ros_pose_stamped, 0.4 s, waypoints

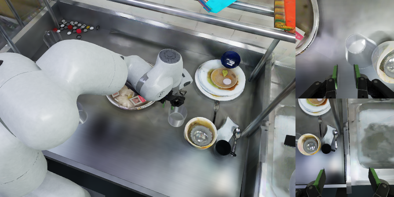R 346 -356 403, 48 -1 -88, 0 -100 1, 88. L 504 67 146, 10 -4 -99, -1 -100 4, 34. Camera 1 -10 974, 51 18 -84, 33 -94 0
right_pose: {position: {x: 0.3465, y: -0.3562, z: 0.4028}, orientation: {x: 0.969, y: 0.003, z: 0.245, w: 0.006}}
right_gripper: {position: 0.0876}
left_pose: {position: {x: 0.5041, y: 0.0669, z: 0.1461}, orientation: {x: 0.999, y: -0.003, z: 0.049, w: 0.022}}
left_gripper: {position: 0.0342}

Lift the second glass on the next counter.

left_pose: {position: {x: 0.5110, y: 0.0640, z: 0.1367}, orientation: {x: 0.999, y: 0.002, z: 0.050, w: 0.022}}
left_gripper: {position: 0.0343}
